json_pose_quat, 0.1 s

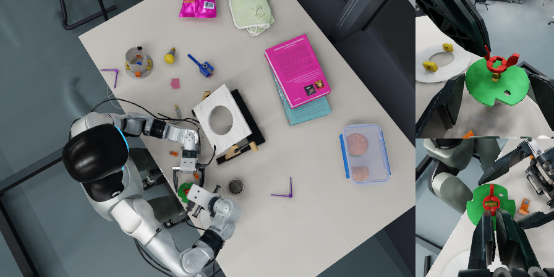R 166 -156 76, -37 61 -70, 87 50 -2, 3. L 162 -130 43, -54 -81 -25, -83 55 1, 71. Camera 157 -260 1229, 12 20 -97, 85 -53 0
{"right": {"position": [0.166, -0.156, 0.076], "rotation": [0.340, -0.466, -0.796, -0.186], "gripper": 0.003}, "left": {"position": [0.162, -0.130, 0.043], "rotation": [0.541, 0.375, -0.695, 0.288], "gripper": 0.071}}

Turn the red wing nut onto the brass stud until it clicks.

{"right": {"position": [0.166, -0.156, 0.075], "rotation": [0.343, -0.470, -0.792, -0.187], "gripper": 0.000}, "left": {"rotation": [0.541, 0.376, -0.695, 0.287], "gripper": 0.059}}
